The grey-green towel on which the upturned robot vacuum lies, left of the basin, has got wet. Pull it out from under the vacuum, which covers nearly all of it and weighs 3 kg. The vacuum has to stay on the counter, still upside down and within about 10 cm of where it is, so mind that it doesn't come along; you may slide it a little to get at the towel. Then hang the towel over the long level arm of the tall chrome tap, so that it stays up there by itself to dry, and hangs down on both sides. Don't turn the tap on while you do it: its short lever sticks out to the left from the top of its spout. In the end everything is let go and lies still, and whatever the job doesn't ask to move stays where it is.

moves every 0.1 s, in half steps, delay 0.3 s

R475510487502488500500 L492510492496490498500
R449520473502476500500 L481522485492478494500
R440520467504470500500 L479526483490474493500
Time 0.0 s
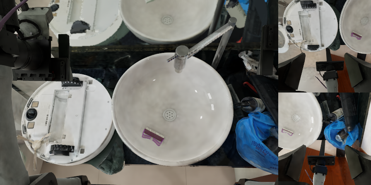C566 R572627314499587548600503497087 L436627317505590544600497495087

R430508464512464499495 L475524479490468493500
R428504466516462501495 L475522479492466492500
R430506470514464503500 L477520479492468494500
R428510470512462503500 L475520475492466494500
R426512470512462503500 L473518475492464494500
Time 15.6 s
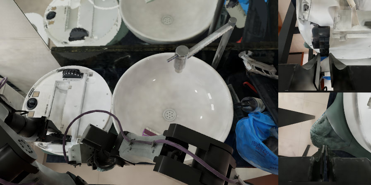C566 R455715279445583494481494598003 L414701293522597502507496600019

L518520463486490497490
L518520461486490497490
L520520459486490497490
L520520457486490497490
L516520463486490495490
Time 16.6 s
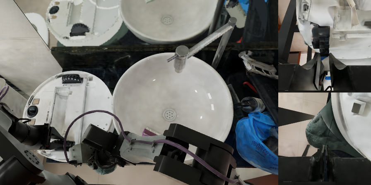C566 R455715279445584495481493598003 L417701287522597503503496600019

L509520474486492497490
L509518476486494497490
L507516476486496497490
L505514478486496497490
L505512480486496499490
L503512480486498499490
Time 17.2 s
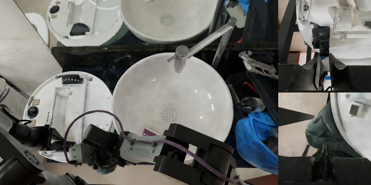C566 R455715279445584495481493598003 L418701287523597504501496600019

L503510482488498499490
L503510484488498499490
L503510484488500499490
L503508484490500499490
L503508484490500499490
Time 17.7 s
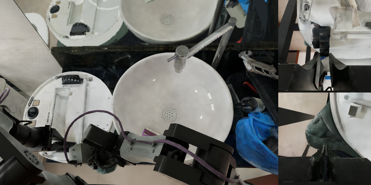C566 R455715279445584495481493598003 L418702287523597503500497600019

L501506486492502500490
L501506486492502500490
L501506486492504500490
L501506486492504500490
L501506486494504500490
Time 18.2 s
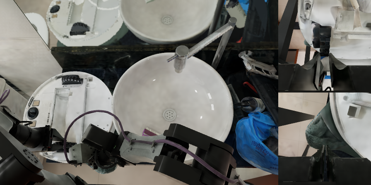C566 R455715279445584495481493598003 L419702286524597502498498600019

L501504486494504500490
L501506486494504502490
L501506486494504502490
L501506486494504502490
L501504488494504502490
L501504488494504502490
R492518498 L500504494496506506490
R484532499 L500502498500506508490
R484534499 L498502498501506510490
R486544499 L498502498501506510514
R486540499 L494500500501506510505
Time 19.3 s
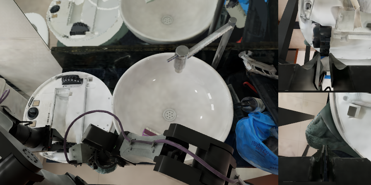C566 R455715279445583495481493598003 L419702286525597502498499600019

R484532501 L494500500502504508500
R492530498 L490498508506506508495
R498526498 L490500508506508508500
R504526498 L492502508506508508500
R516532495 L490502508506508508500
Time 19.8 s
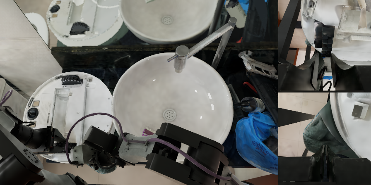C566 R454721279446584495481494598003 L420703285524597499497502600025

R524536493 L490502508506508508500
R528538493 L490502508506508508500
R520532495 L490502508506508508500
R514526495 L490502508506508508475
R508522496 L490502508506506508475
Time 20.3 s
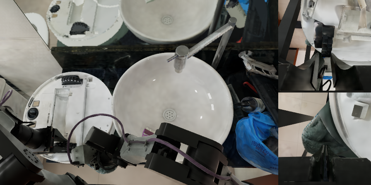C566 R455722279444583496482493598003 L420703285524597499497502600025

R510524493 L490500503504506508482
R510524493 L490500503504506508482
R512524493 L490500503504506508482
R512522493 L490500503504506508490
R510518495 L490500503504506508490
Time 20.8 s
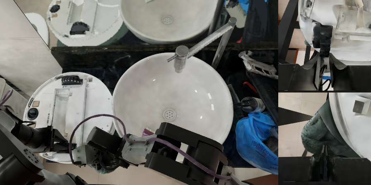C566 R455723280444583496482492598003 L420703286524597500497501600019

R506508498 L490500505504506508490
R506506498 L490500505506506508490
R506506498 L490500505506506508490
R506506498 L490500505504506508490
R506506498 L490500505504508508490
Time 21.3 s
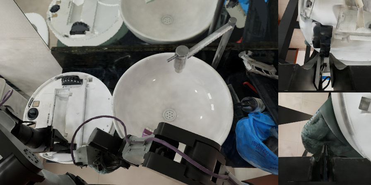C566 R456725279444583495482493598003 L420703286524597500497501600019

R506504498 L490500505506506508490
R506504498 L490500505506506508490
R506504498 L490500503504506508490
R506504498 L490500505504508508490
R504504498 L490500505506506508490
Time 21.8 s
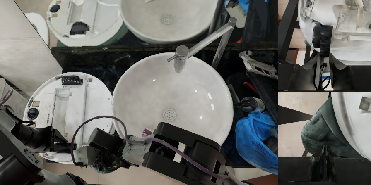C566 R456725279444583495481493598003 L420703286524597500497501600019

R504504498 L490500503504506508490
R506504498 L490500505506506508490
R504504498 L490500505506508508490
R504504498 L490500505504506508490
R504504498 L490500505506506508490
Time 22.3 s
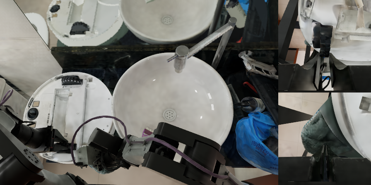C566 R456725279444583495481493598003 L420703286524597500497501600019

R504502500 L490500505506506508490
R504502500 L490500505506506508490
R504502498 L490500505506508508490
R504502500 L490500505504508508490
R504502500 L490500505506508508490
